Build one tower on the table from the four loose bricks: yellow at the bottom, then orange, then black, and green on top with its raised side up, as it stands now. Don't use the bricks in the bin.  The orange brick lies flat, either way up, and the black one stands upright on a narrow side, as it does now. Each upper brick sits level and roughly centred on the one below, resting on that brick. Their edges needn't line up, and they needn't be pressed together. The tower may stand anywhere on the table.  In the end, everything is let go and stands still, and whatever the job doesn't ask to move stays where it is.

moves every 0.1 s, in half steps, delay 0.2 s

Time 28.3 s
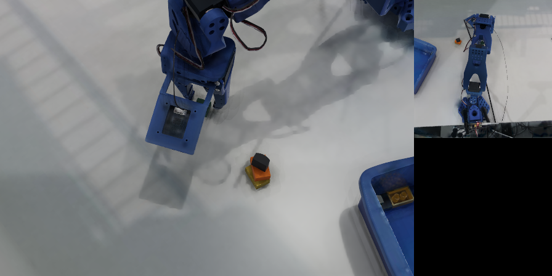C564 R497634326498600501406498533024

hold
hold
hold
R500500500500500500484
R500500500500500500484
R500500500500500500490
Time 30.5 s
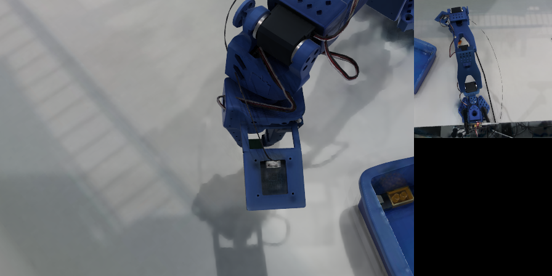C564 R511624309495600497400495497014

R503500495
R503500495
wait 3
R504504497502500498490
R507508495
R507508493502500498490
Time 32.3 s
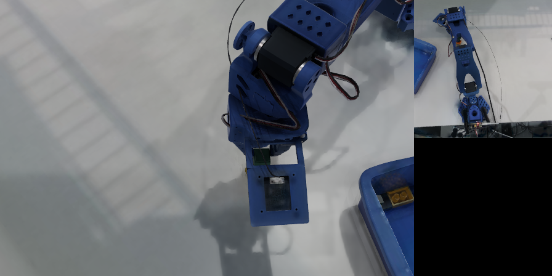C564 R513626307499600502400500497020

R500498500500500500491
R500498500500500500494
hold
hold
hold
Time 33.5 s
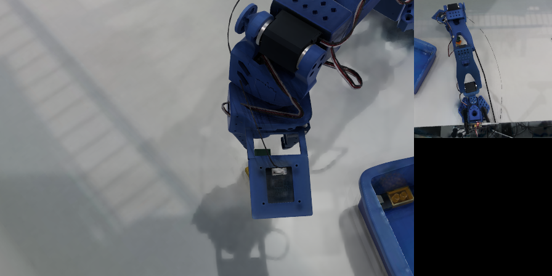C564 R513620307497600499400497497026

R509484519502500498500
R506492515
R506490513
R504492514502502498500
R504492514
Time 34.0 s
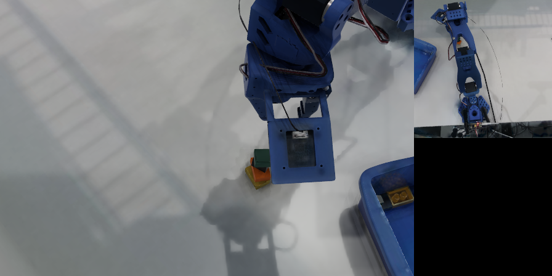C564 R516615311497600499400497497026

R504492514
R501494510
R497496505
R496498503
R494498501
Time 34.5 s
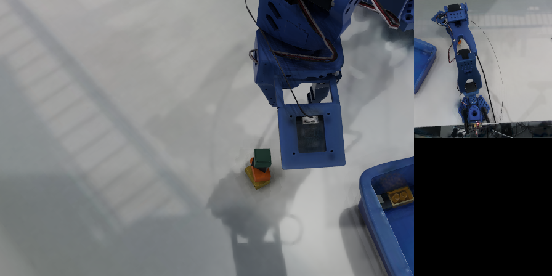C564 R518613314499600501400499497026

R494498501
R494498501
hold
hold
hold
hold
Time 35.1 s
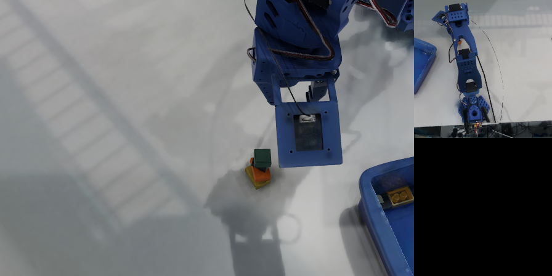C564 R518613315499600501400499498026

hold
hold
hold
hold
hold
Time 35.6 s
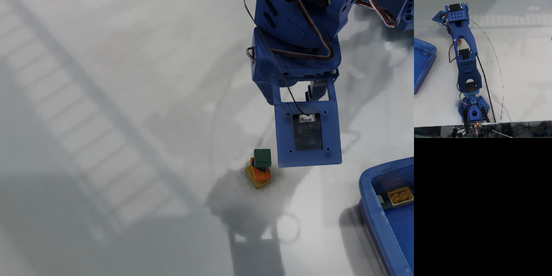C564 R518613315499600501400499498026

hold
hold
hold
hold
hold
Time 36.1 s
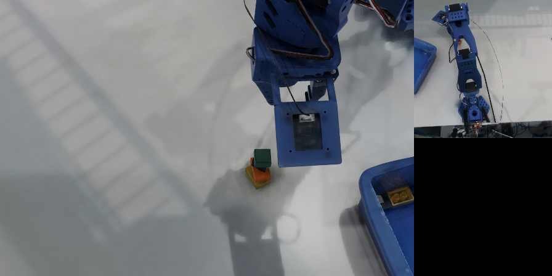C564 R518613315499600501400499498026

done
